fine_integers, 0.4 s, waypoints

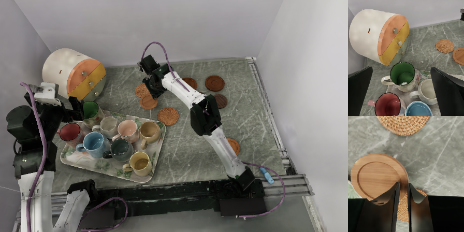R 466 33 81, 39 27 -88, 51 -86 -4, 11. L 282 315 342, 99 -8 -14, -10 -98 -14, 92. Camera -140 -40 909, 50 -2 -87, -7 -100 -2
46609,3256,8125,-27911,-7557,-6923,1107,28210,31456,34174,-23243,2664,-20363,9178

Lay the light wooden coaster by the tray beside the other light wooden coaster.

37530,-9318,9453,-27797,-8544,-6689,0,28209,31438,34178,-23238,2680,-20381,9176
